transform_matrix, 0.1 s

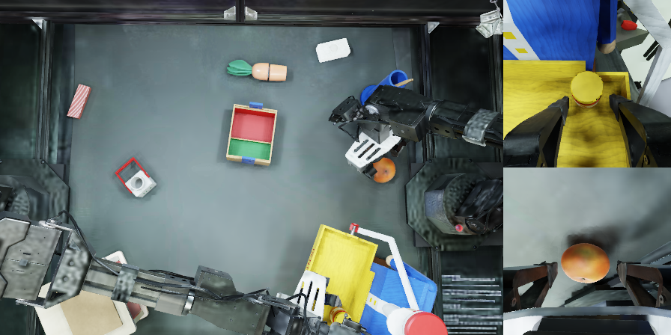R 88 -311 37, -38 -32 -87, 65 -76 0, 64. L -207 -170 130, -23 -70 -67, -95 30 2, 43. Camera -7 3 835, 11 -4 -99, -1 -100 4
right matrix: 0.657 0.652 -0.379 0.088 0.568 -0.758 -0.320 -0.311 -0.496 -0.005 -0.868 0.037; gripper: 0.064
left matrix: -0.189 -0.954 -0.232 -0.207 -0.648 0.298 -0.701 -0.170 0.738 0.018 -0.675 0.130; gripper: 0.043

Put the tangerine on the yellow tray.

right matrix: 0.651 0.656 -0.381 0.081 0.569 -0.755 -0.326 -0.314 -0.502 -0.005 -0.865 0.028; gripper: 0.065
left matrix: -0.188 -0.954 -0.233 -0.207 -0.648 0.298 -0.701 -0.170 0.738 0.019 -0.674 0.130; gripper: 0.044
